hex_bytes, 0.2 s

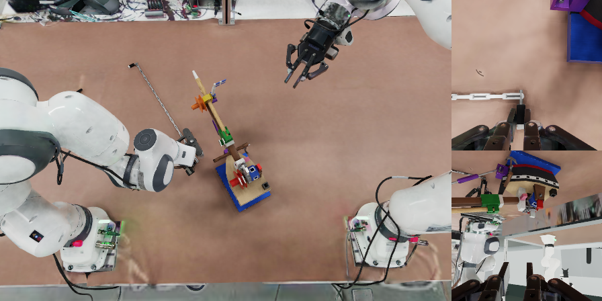R 190 668 459, -55 40 -74, 81 2 -59, 22. L -147 1024 314, 24 96 10, 53 -4 -85, 10. Camera 1042, -1 94 34, 100 1 0

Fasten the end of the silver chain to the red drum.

800800800800800800BFE800800800800800800FFF
